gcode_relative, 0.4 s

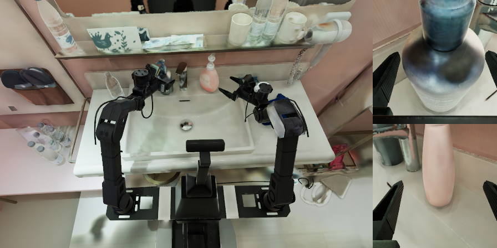R 497 -152 155, 63 78 -1, 78 -63 0, 88. L 541 149 162, 81 -50 -30, -54 -84 -3, 92. Camera -152 41 879, 51 1 -86, -1 -100 -1

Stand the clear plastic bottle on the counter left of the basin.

T2 G91 G1 X-60.9 Y43.1 Z8.9 A-1.4 B1.2 C2.3 S92.6
